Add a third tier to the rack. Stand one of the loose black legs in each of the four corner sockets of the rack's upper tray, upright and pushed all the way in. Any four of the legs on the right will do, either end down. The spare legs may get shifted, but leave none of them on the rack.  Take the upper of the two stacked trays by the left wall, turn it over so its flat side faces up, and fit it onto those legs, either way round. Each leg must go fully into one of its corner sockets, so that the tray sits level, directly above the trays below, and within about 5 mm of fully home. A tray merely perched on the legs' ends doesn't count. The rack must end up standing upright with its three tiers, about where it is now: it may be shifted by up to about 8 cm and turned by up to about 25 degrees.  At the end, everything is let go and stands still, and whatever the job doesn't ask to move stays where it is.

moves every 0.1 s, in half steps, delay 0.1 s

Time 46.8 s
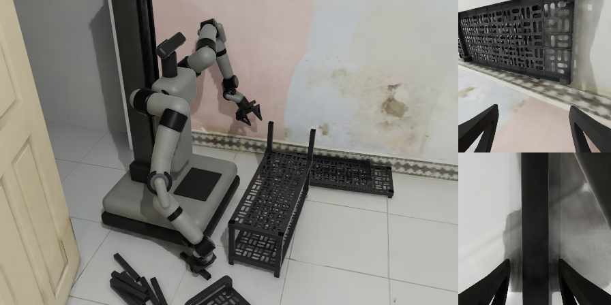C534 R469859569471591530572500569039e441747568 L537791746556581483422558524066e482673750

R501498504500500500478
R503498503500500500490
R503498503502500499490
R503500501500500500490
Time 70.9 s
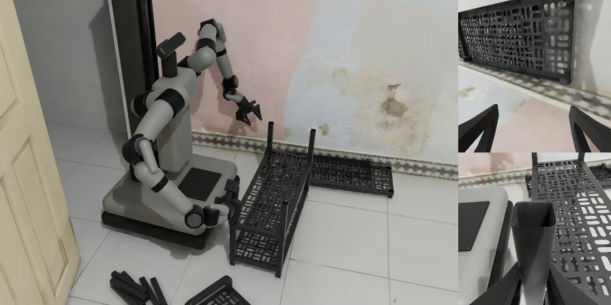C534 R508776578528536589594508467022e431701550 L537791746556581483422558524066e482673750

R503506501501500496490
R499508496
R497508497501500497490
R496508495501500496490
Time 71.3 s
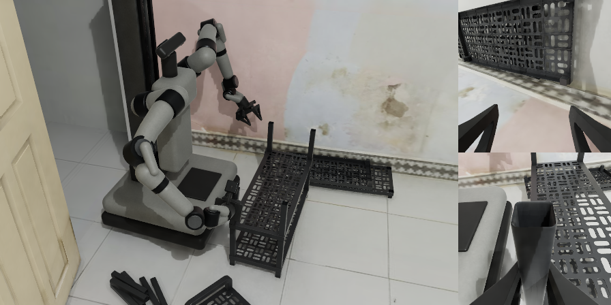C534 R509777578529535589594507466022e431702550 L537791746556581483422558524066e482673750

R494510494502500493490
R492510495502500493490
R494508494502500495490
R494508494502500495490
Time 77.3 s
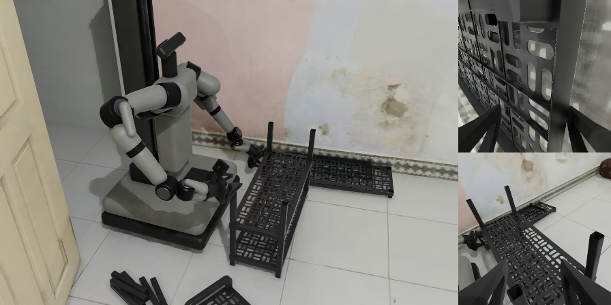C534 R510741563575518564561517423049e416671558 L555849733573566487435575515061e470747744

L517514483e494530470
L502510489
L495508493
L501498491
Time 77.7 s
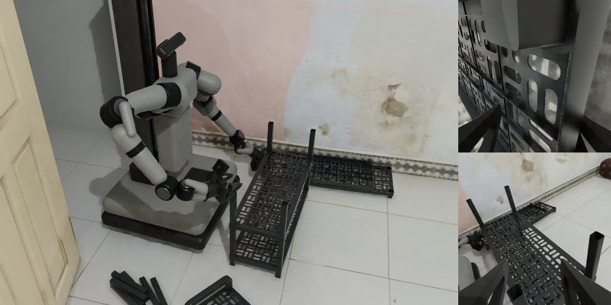C534 R510741563575518564561517423049e416671558 L558851731574566486435575514061e470752739

L505490492
L505470492496502495500
L503452497496500489500e462492518
L498434501497500480489e446490522
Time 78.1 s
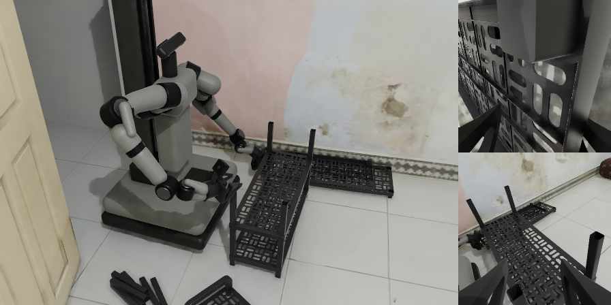C534 R510741563575518564561517423049e416671558 L559848730574565484436576513061e469751741

L492426496495500474489
L488424491492502473487
L497418497494500470494
L502418495493500469490e445504496
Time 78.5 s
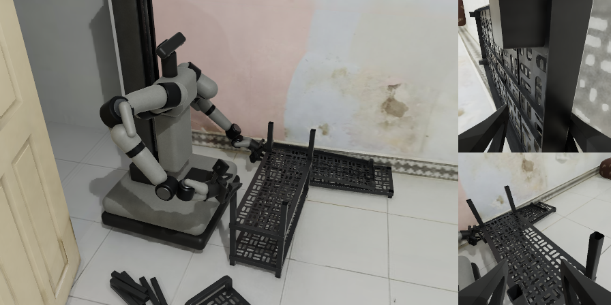C534 R510741563575518564561517423049e416671558 L559833730584551483450586511046e459748744

L505416492491500469494e444512486
L505426490492498473493
L503438486492500477500
L504456492494500483500e468518477
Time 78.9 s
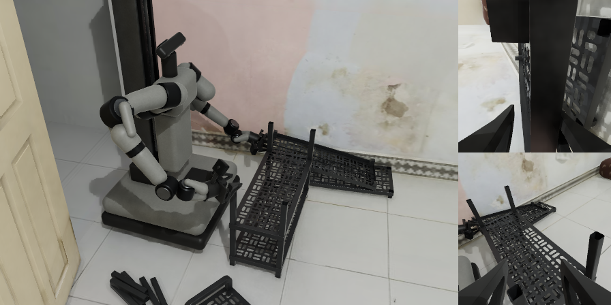C534 R510741563575518564561517423049e416671558 L561818730592534481467594508036e451749744

L504468494495500487500e469524469
L499486492496498495466
L499492492497498497466
L503488497499500496480
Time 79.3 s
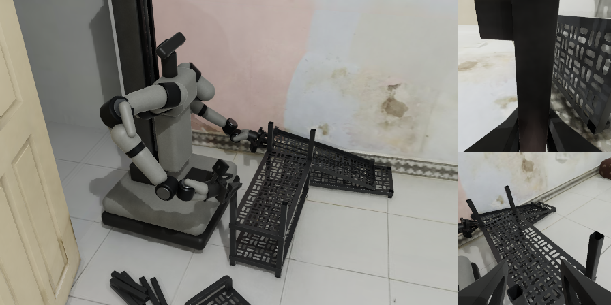C534 R510741563575518564561517423049e416671558 L561814730594528481473596506018e447751741

L503492497499500496487
L503492497499500496487
L503492497499500496487
L503492497
L503492497
L503492497
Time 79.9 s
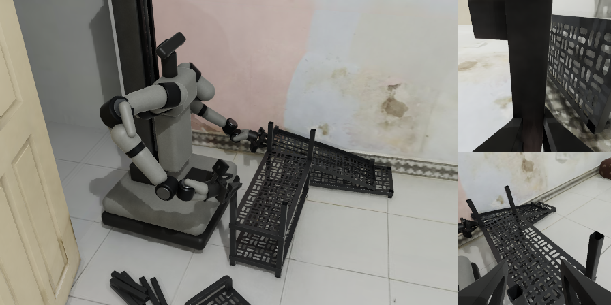C534 R510741563575518564561517423049e416671558 L561813730594528481473596506014e447751740

L503494497
L503496497
L503496497
L501498497
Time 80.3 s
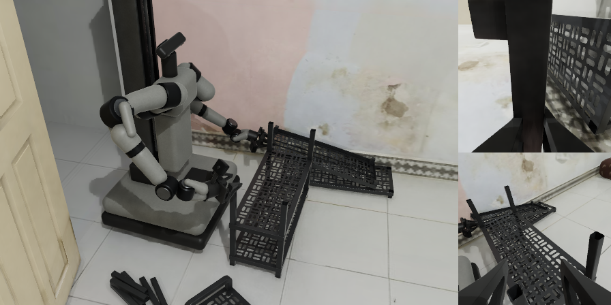C534 R510741563575518564561517423049e416671558 L561813730594527481473596506014e447751740

hold
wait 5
R505498507503500501500 L502492499
R509498514503502503500 L502484499499500498490
R522494532508504505500 L501462504500500494490e474512480
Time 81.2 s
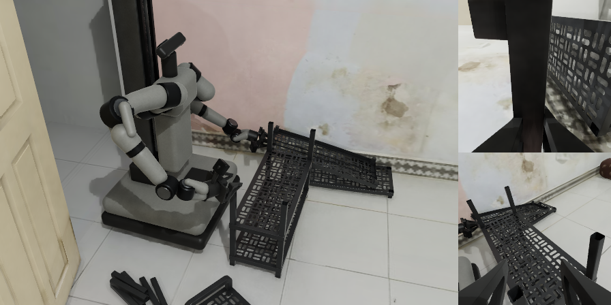C534 R510740564575517564561518423049e416671558 L561812728594526480475597505014e446751740

R531492544511504507500 L499450509499500492490e464514472
R545486567516504509500 L498434505498500488490
R558484577519506512500 L496430501495500487490
R569478596524506513500 L498422505495500487490e466508476
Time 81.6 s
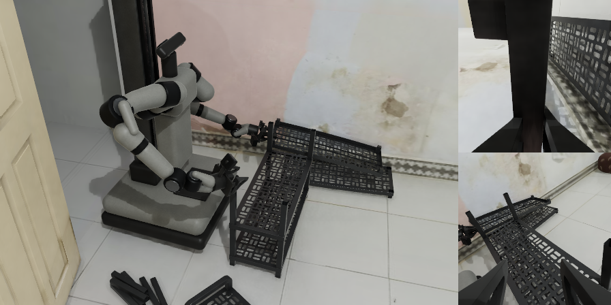C534 R517739573577517562556529422049e416671558 L562800728596518479483598505014e441753737

R572476599524506515500 L498420505496500489490e467512467
R576472604526506512500 L498422505497500492490
R576472604526506512500 L496424506498500494490
R575478607531508514500 L495416504498500494490e475508471
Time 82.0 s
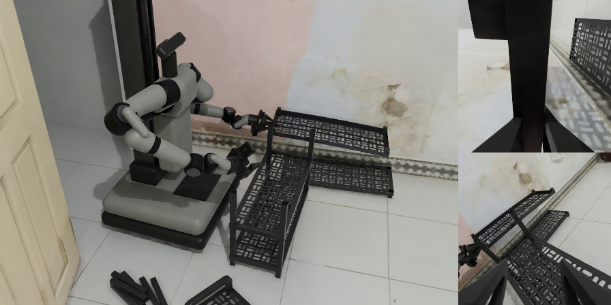C534 R531735592579515559546548425049e421677555 L562783729597509477491600503014e435754732

R576476609533508514500 L496410501498500494490e477516459
R576478611535508513500 L497404503496500495490
R576480611536508512500e594580496 L500398506
R575482613539510514500e605584507 L499398503499502496490e498514471
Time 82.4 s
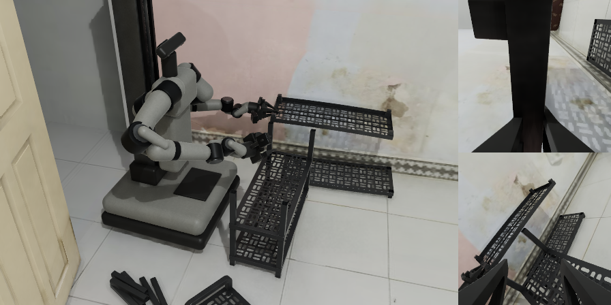C534 R546732612582511556534568435049e434692551 L562763729597505477496600502014e432755728

R577484608542514515500 L496408499e503522461
R578482610547514513500 L494406500495502498490
R577490608550516516500 L492400496496504495490
R574496605551518518500 L487418475499514496490e515512484
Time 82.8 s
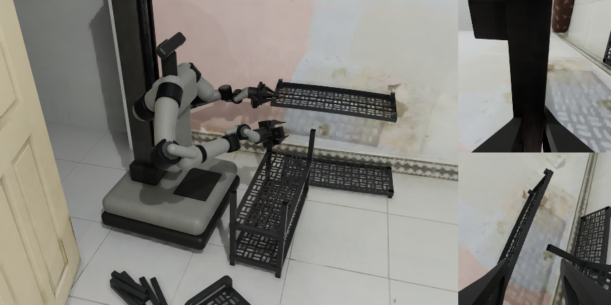C534 R560730633587506549520587455049e454710556 L561744729597502475498600501014e432757723

R572490606552518515500e603578584 L480434463499522498490e520516480
R563492592547516513500e588558583 L473456455497526499490
R552494583538512510500 L468472452497528499490
R541488566530510506500 L470492451499528503490e507506491
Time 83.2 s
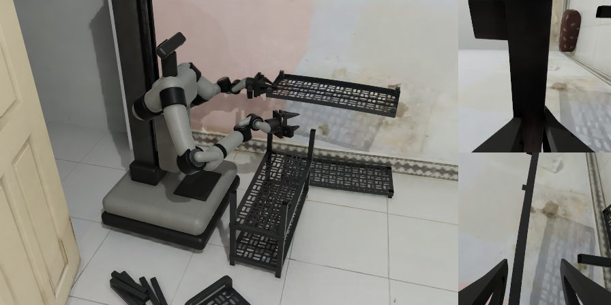C534 R574729650592502539505598484049e472725570 L557731721592499460501600500014e434758721

R534498552526510508500 L474498456501526504490e515514482
R525498529519508506500 L484496480498514501490
R519498517512506504500 L492496495494508500490
R510496505505502502500 L497504503e510510486
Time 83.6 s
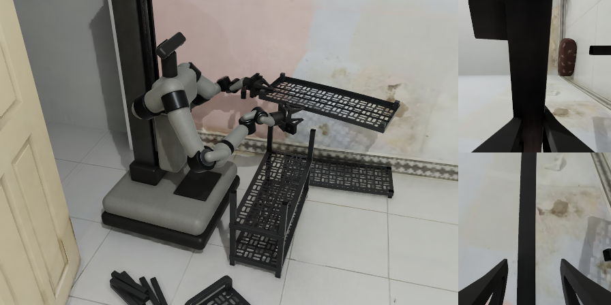C534 R579729660594500535501600498049e478731581 L552729712584500446501600502014e436760720

R508500497 L499504504e509510484
R505500496 L501502508
R505500496 L501502508
R505500496 L501504508
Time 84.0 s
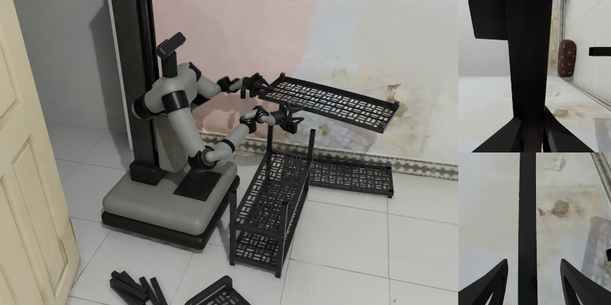C534 R580728661594500534500600500049e479732582 L552729712584501445501600502014e437761718

R505500496 L501502508
R503500497 L499502504
hold
hold
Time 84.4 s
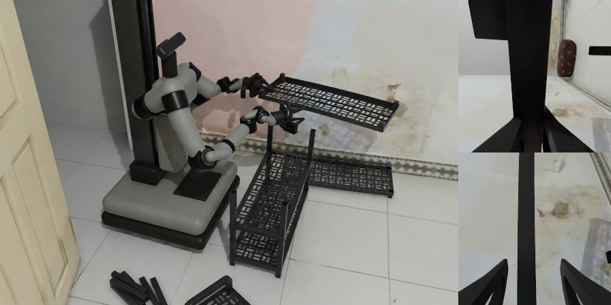C534 R580729660594500534500600500049e479732582 L552730713584500446500600501014e437761718

hold
R506498500501502497500
R513498502
R530494506
R541488508501498496500
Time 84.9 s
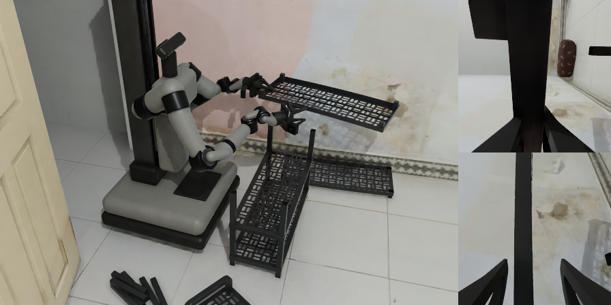C534 R582729660595501532499600500049e480732584 L552729712584500446500600501014e437761718

R546488515
R545488518
R542488521
R537488521e519504536
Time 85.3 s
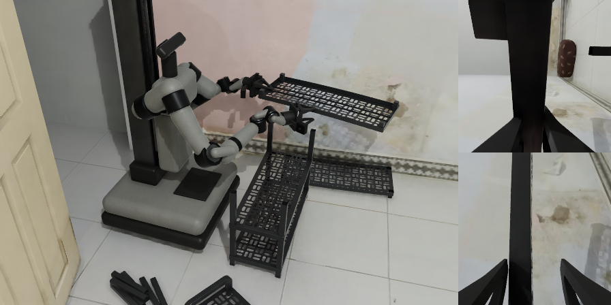C534 R591729662595501533499600500049e484731588 L552730712584500446500600501014e437761718

R525488516e512508528
R515492512
R505500509499500498460
R501500504499500498460
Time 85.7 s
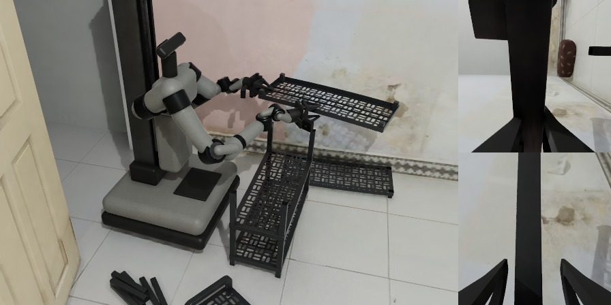C534 R596728664594499533501600501043e487731593 L552730713584500446500600501014e437761718

R499496503499500498465
R499498503499500498484
R499496503499500496484
R497496503499498498484
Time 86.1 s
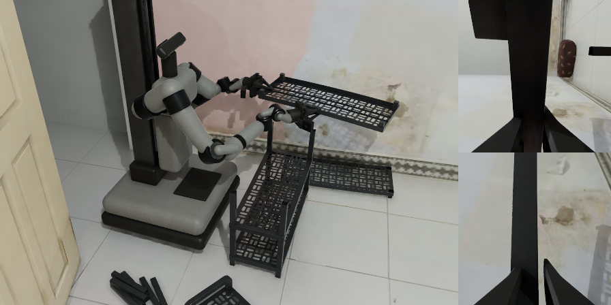C534 R597728664594499533501600501018e487732593 L552730713584500446500600500014e437761718

R499498503
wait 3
L501500502501500502537
L501500502501500502537
L502504499503500501531
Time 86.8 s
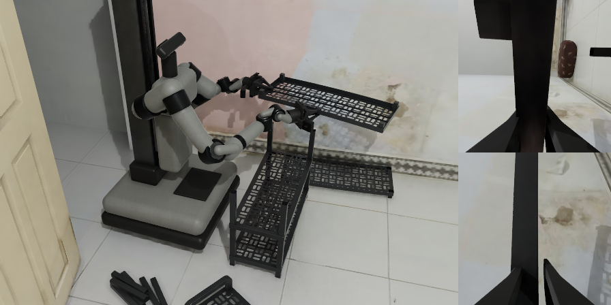C534 R597729664594500533500600500017e487732593 L552729712584499445500600499029e437761718

R499492503 L503506501503498501510
R499492503 L501504502
R499492503
R499494503
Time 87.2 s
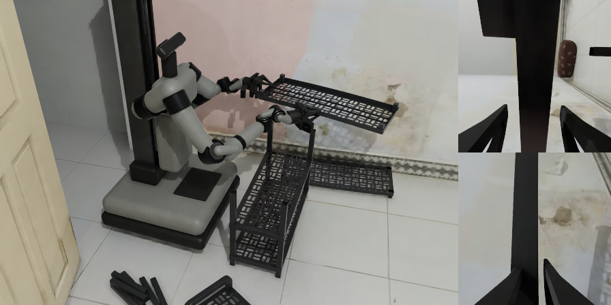C534 R597729664594500533500600500017e487732593 L552729712584500446500600500049e437761718

R501494502 L493502505
R501496502 L486502509
L467500520e494508472
L450500533e491508465
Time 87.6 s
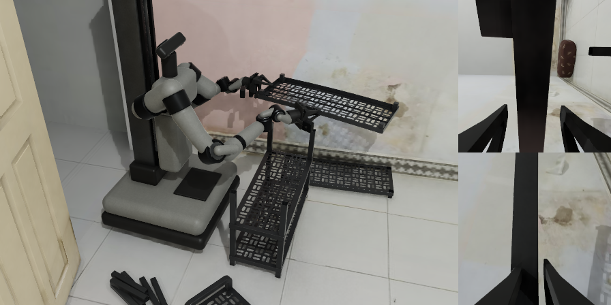C534 R596729664594499533500600500017e487732593 L550729713584500445500600500049e435760718

L442512551502496506500
L438518552506496511500
R497494492497502499490 L452542549511492524500e467484497
R493490488495502498490 L469554543516492532500e482492496
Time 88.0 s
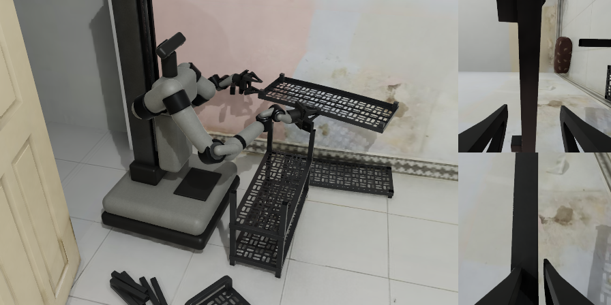C534 R596728664594499533501600500017e487731593 L539732722585506448495600503049e430759715

R485478471489502498490 L478558544520490537500
R481474454482504498490 L479562552524486542500
R475456432476504494490 L481564547521486541500e490490508
R470450417472506493490 L483558540520490537500e506502498
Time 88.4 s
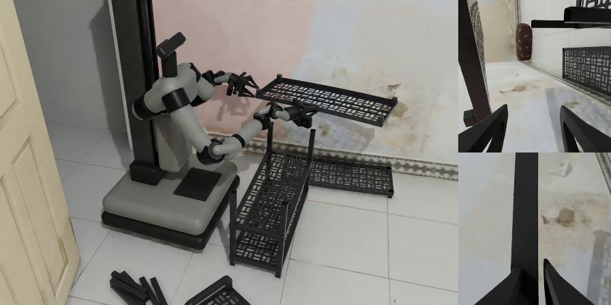C534 R593722660594499534503600493017e485728587 L535744731583536457468593515049e426756716

R465438404464506490490 L489540534514492527500
R464432396462506488490e458402409 L489528529512492521500
R468434401455502482490e452388415 L492522520507494514500e517512489
R471442413449498478490 L494518513506496511500e527522480
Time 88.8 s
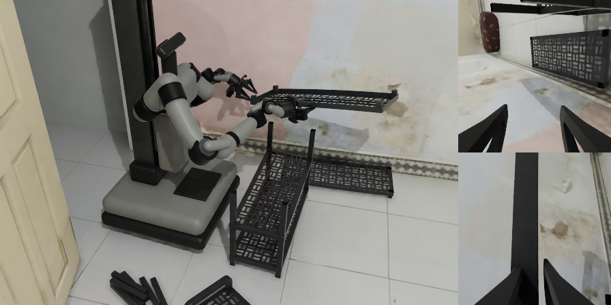C534 R585710643595499532511595471017e479715572 L532752738577554466450584521049e427756717

R475462430448492474490 L500504506
R480472444450488473490
R487484458450486473490e460422476 Le525518480
R494490466449484472490e469426486 Le530520476
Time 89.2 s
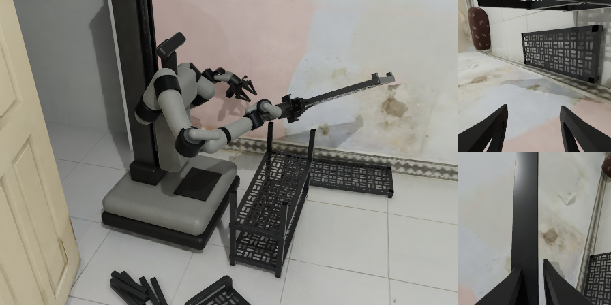C534 R580702633591494542531577444017e470699562 L532754739575558468447582523049e430758714

R499490473449482470490 L502496499
R502490470453484470490
R499498473453486470490
R497504475451486471490
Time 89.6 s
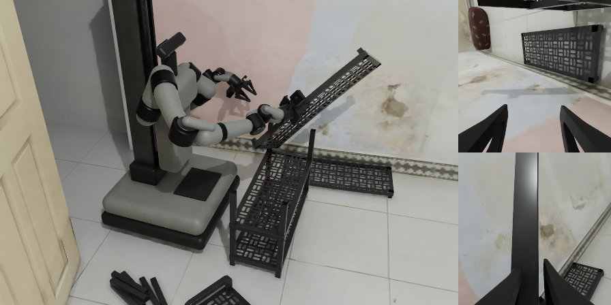C534 R578701632581493558554546429017e466689560 L532753739575557468447582522049e433760712

R494506479451488471490
R492504477450492469490 Le514508493
R488506479450496469490 Le512506493
R487508481452500466490
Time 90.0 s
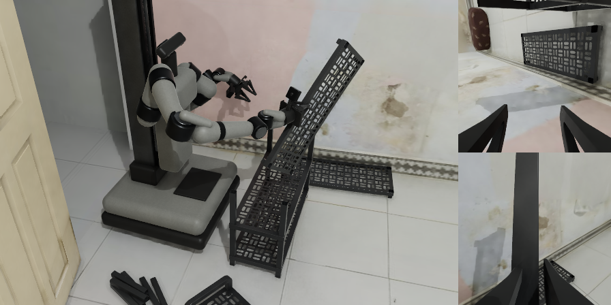C534 R576703630574499568568508427017e464684560 L532753739575557468447582522049e434761711

R483508483453504464490
R481512483453508464490
R477516485455512463490
R473512491456512461490e484490497
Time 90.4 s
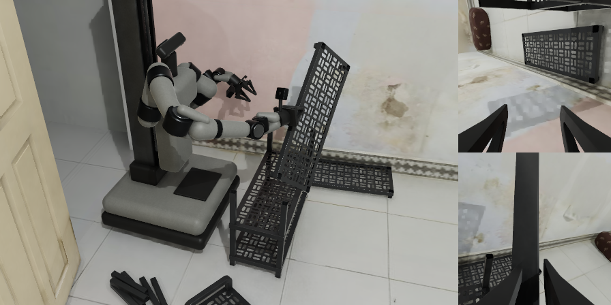C534 R571708630573506568565467432017e462680561 L532753739576557468447582522049e434761711

R471512496458512460490e486496497
R474518492458516460490
R472526489457518463490
R470522494457516463490
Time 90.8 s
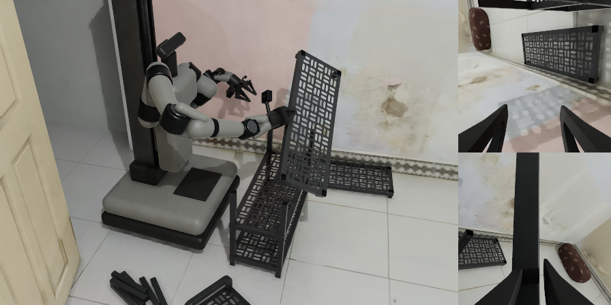C534 R564713632579506561548432445017e460680560 L532753739576557468447582522049e434761711

R463522498456514461490e464586460
R456534497460516461490
R441582490462524471490
R431596493461526474490e456610484
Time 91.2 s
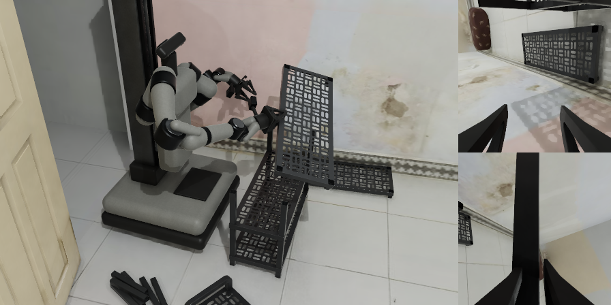C534 R555718635584503554522407470017e455692556 L532753739576557468447582522049e434761711

R425588506471522479490
R425590510477520485490
R436576506480518486490
R444562510485514488490
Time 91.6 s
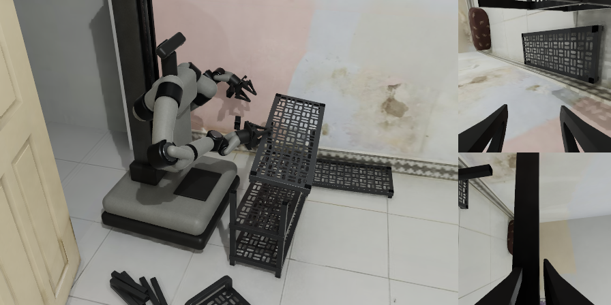C534 R541737636592503540508401490017e448709555 L532753739576557468447582522049e434761711

R458544509490512489490
R467538503490510489490e479554514
R477524502495506491490e476544511
R485518499496506495490
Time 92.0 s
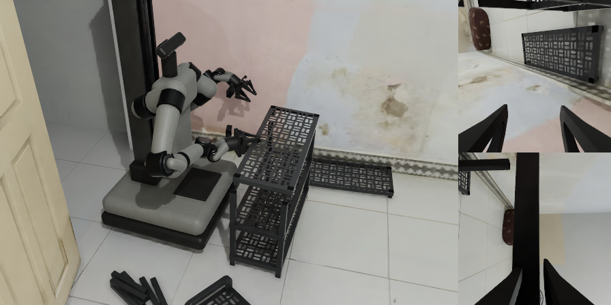C534 R533747638594502534503400498017e445720557 L532753739576557468447582522049e434761711

R495506493498504494490
R498500494
R497498497
R499496496
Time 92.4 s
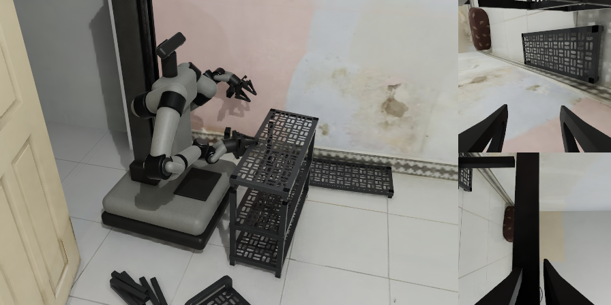C534 R532749638595502532502400499017e444723558 L532753739576557468447582522049e434761711

R499496496
R499496496
R499498496
hold
hold
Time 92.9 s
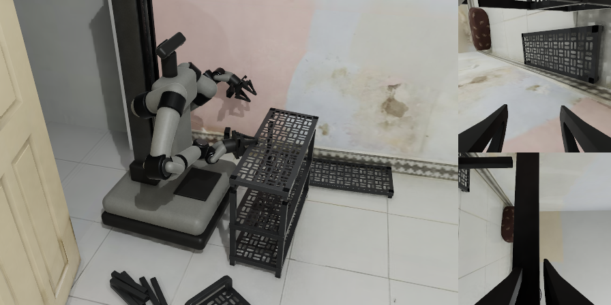C534 R532748638595500532501400498017e444723558 L532753739576557468447582522049e434761711

hold
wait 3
R500506500
R501514502
R499524503497500499490
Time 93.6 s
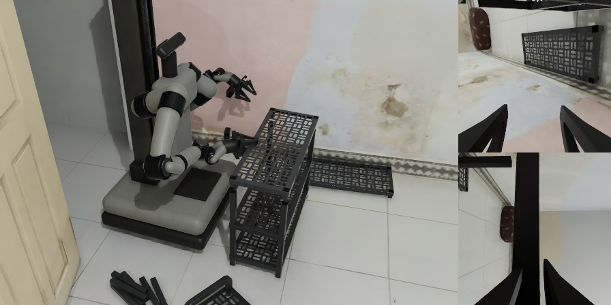C534 R532749638595500532500400499017e443723558 L532753739576557468447582522049e434761711

R498528507e479540512
R499522509e472542512
R496524506501500502490
R494516506
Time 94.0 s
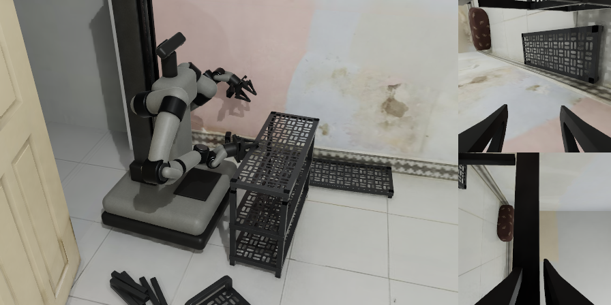C534 R532753638595498531498400500017e441729560 L532753739576557468447582522049e434761711

R498506501
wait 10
R499502503
R499504504
R501506504
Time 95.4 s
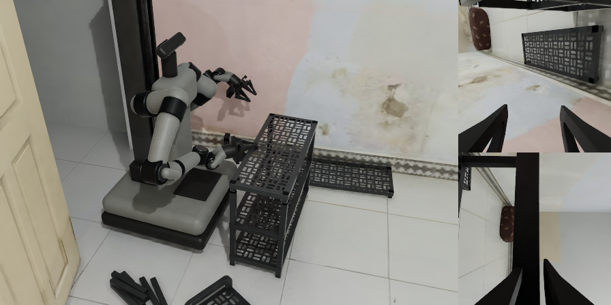C534 R531754638595498532498400501017e440730561 L532753739576557468447582522049e434761711

R501510502e477522508
R500512500e471526508
R497516499
R496518499
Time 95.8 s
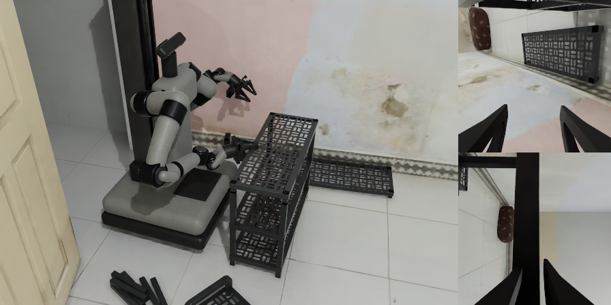C534 R532755639595497532497400500017e438733562 L532753739576557468447582522049e434761711

R502514495
R502516495
R501518497e480520509
R502512499e476524511
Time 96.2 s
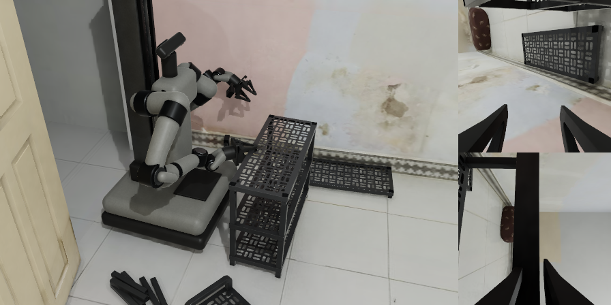C534 R531757639595498532497400501017e436734562 L532753739576557468447582522049e434761711

R500516500
R496518501
R501518496
R501520497
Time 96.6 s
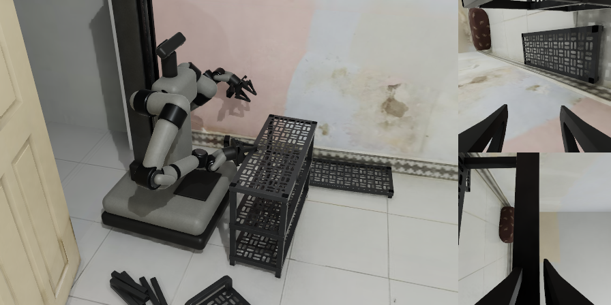C534 R531758639595497532497400500017e434737564 L532753739576557468447582522049e434761711

R501522497e482516509
R499520498e482516509
R497518499
R498514501500500506490
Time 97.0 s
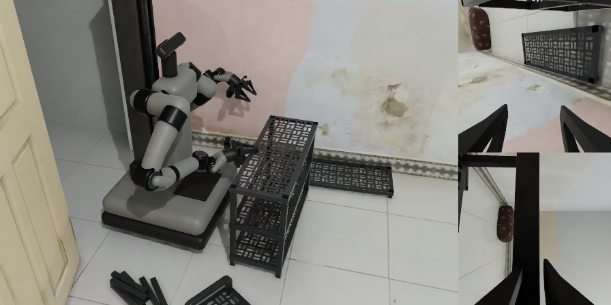C534 R532759638595495531495400500017e432739565 L532753739576557468447582522049e434761711

R498514501500498506490
R498514501
R498514501
R499514498
